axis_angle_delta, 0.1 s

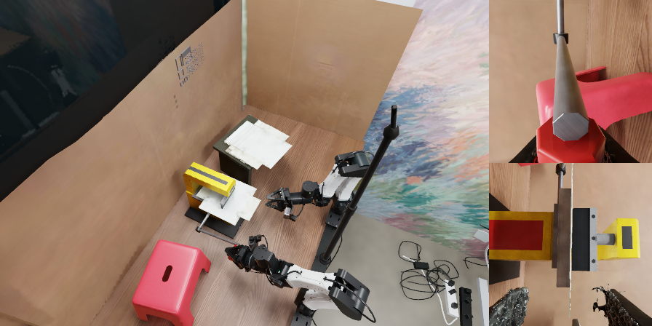R 308 -69 179, 86 52 0, -1 1 100, 53. L 354 227 190, 95 -2 -31, -31 0 -95, 29. Camera 106 617 1367, 26 -55 -79, -90 -43 0

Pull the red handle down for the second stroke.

right position: 0.1 -0.2 0.0; rotation: 0.65 0.29 -0.71 1.4; gripper: 5.4
left position: -1.1 -0.2 -2.8; rotation: -0.01 1.00 -0.02 3.2; gripper: 2.8
